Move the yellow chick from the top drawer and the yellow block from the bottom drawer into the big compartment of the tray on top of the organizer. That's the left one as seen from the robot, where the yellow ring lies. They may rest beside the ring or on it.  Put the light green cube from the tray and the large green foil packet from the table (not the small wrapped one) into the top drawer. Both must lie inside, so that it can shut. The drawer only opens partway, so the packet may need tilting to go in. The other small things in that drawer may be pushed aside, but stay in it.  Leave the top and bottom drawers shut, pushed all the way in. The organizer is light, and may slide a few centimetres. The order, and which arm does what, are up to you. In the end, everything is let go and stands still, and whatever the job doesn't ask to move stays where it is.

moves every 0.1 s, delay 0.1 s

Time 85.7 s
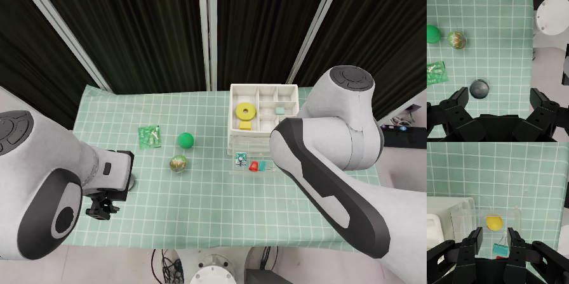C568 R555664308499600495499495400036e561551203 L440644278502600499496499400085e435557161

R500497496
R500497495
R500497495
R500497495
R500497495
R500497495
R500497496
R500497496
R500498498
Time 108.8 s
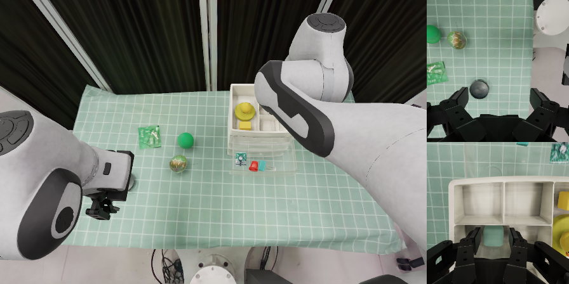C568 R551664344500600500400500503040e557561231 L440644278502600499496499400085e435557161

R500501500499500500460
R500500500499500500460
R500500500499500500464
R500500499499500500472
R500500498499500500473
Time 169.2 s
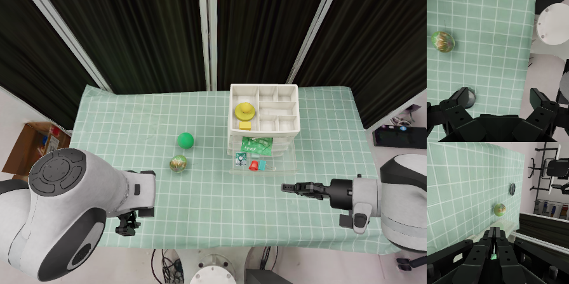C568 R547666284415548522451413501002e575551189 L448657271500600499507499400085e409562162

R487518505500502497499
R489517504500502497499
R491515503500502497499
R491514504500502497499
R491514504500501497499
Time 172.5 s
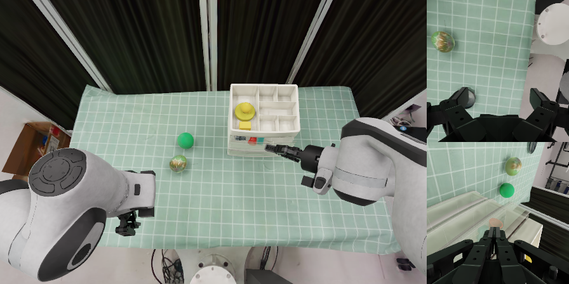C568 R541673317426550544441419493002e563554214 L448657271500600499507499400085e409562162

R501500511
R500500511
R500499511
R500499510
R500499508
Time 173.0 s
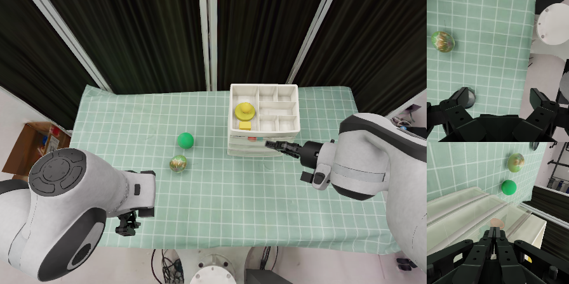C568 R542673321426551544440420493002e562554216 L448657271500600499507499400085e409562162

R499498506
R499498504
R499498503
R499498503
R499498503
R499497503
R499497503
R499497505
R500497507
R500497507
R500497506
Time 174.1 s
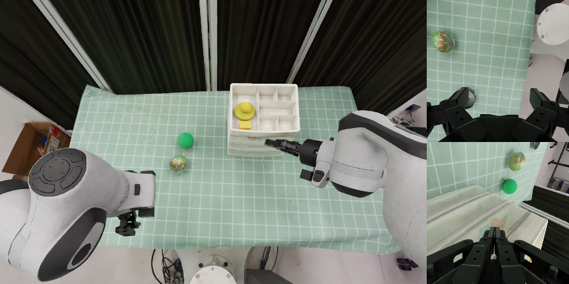C568 R542673322426551544440420492002e561555218 L448657271500600499507499400085e409562162

R500497505
R500498504
R500498503
R500498502
R501498501
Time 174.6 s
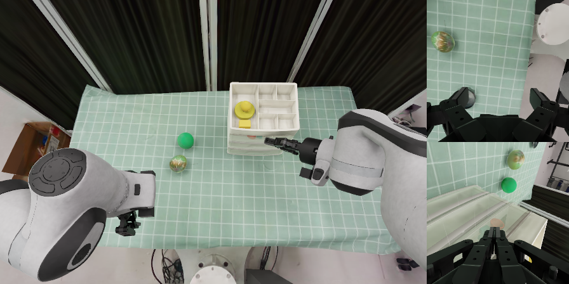C568 R541673323426551544441420493002e561555219 L448657271500600499507499400085e409562162

R501498501
R501498501
R501496491
R502494480
R504490467
R505486453
R510479446500500500514
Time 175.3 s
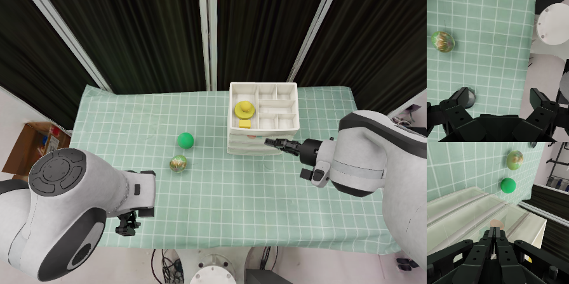C568 R541673322426551544441419494002e561555218 L448657271500600499507499400085e409562162

R514473443
R516469447501500499540
R517468451501500499540
R513473459501500500540
R509480466501500499540
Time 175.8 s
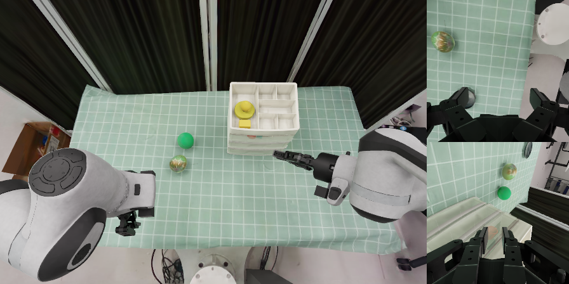C568 R546667309426551544442419495021e569551201 L448657271500600499507499400085e409562162

R504489474501500499540
R501496479500499498540
R500500483499499498538
R501502485499499498530
R501502486499499497521
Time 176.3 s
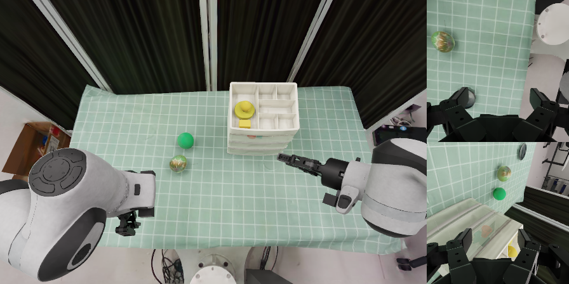C568 R548661304425549545443418494064e573551191 L448657271500600499507499400085e409562162

R501501487500499497512
R501501487
R501501487
R501501487
R501501487
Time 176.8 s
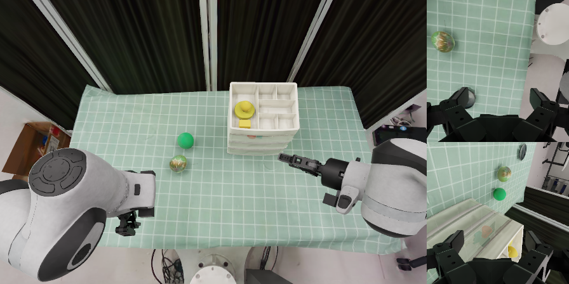C568 R548662304425549545443418494085e574551191 L448657271500600499507499400085e409562162

R501500488
R500499492
R500498495
R500499498
hold
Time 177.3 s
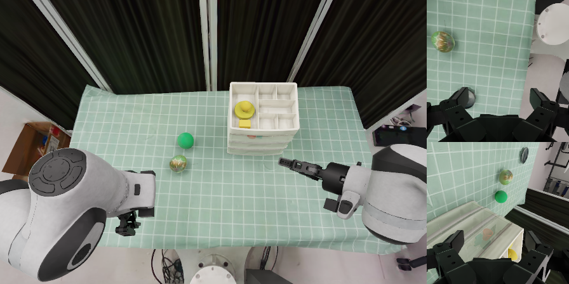C568 R548662301426550544441419493085e575551188 L448657271500600499507499400085e409562162

hold
hold
hold
hold
hold
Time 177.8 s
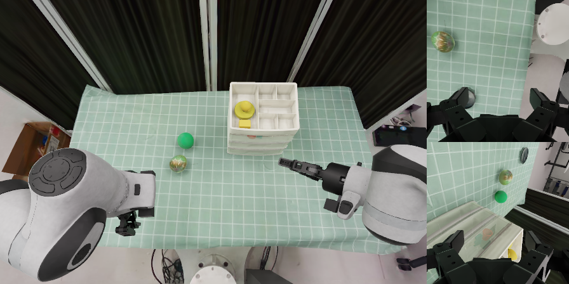C568 R548661301426550544441419493085e575551187 L448657271500600499507499400085e409562162

done
